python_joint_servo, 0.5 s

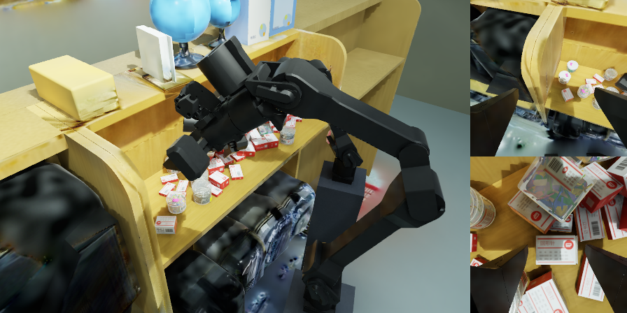R joints 25 117 87 -52 21 70, 397 -111 53, 26 -27 -93, -72 -69 0, 65. L joints 3 65 86 -61 2 3, 297 241 345, 77 1 -64, 0 -100 -1, 86. Camera 35 667 697, 28 -75 -60, -94 -35 0
right.servo_j([0.436, 2.039, 1.510, -0.912, 0.360, 1.223])
right.gripper.move(0.065)
left.servo_j([0.055, 1.127, 1.497, -1.065, 0.035, 0.047])
left.gripper.move(0.086)

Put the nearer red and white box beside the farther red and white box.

right.servo_j([0.428, 2.052, 1.490, -0.873, 0.359, 1.209])
right.gripper.move(0.066)
